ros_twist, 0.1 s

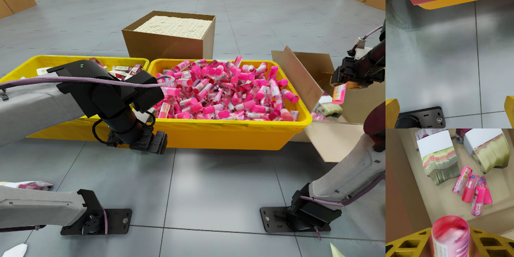R 365 -507 255, 40 -15 -90, -36 -93 0, 28. L 162 158 183, 16 -3 -99, -18 -98 0, 94. Camera -87 13 566, 64 -1 -77, -1 -100 0

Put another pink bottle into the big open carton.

right_twist: {linear: {x: 0.022, y: -0.074, z: -0.126}, angular: {x: 0.01, y: 0.02, z: -0.07}}
right_gripper: {position: 0.021}
left_twist: {linear: {x: 0.000, y: 0.000, z: 0.000}, angular: {x: 0.00, y: 0.00, z: 0.00}}
left_gripper: {position: 0.094}
